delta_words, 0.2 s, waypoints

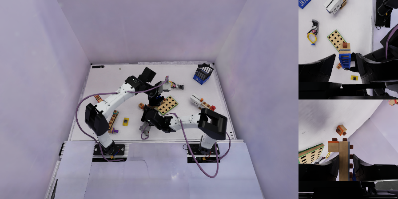R -25 842 433, -50 53 68, -73 -68 -1, 43. L 49 738 436, 72 69 0, 2 -1 -100, 70. Camera 953, -2 86 51, 100 2 0

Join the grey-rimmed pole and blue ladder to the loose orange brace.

R right 0 close 43 L left 1 up 4 tipaway 1 open 1
